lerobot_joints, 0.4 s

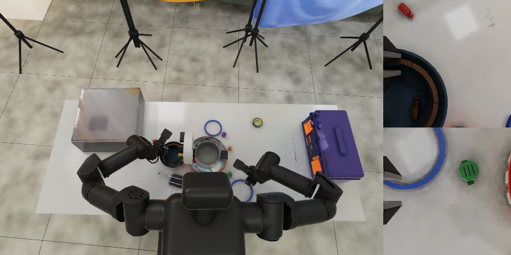R joints -27 -68 63 -127 -58 73 -10, 215 -290 59, 1 0 -100, 83 -55 1, 28. L joints -43 59 -71 -108 80 48 27, 388 214 74, 34 -17 -93, -54 -84 -4, 17. Camera -19 35 1404, 38 1 -92, 3 -100 0
{"right_j1.pos": -26.6, "right_j2.pos": -68.1, "right_j3.pos": 63.1, "right_j4.pos": -127.1, "right_j5.pos": -57.9, "right_j6.pos": 73.3, "right_j7.pos": -9.6, "right_grip.pos": 27, "left_j1.pos": -43.2, "left_j2.pos": 58.8, "left_j3.pos": -71.5, "left_j4.pos": -107.9, "left_j5.pos": 79.7, "left_j6.pos": 48.3, "left_j7.pos": 26.7, "left_grip.pos": 16}

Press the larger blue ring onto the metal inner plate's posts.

{"right_j1.pos": -25.8, "right_j2.pos": -63.7, "right_j3.pos": 67.5, "right_j4.pos": -120.2, "right_j5.pos": -51.3, "right_j6.pos": 69.6, "right_j7.pos": -6.6, "right_grip.pos": 19, "left_j1.pos": -45.6, "left_j2.pos": 61.8, "left_j3.pos": -68.5, "left_j4.pos": -108.7, "left_j5.pos": 90.8, "left_j6.pos": 54.3, "left_j7.pos": 31.9, "left_grip.pos": 31}
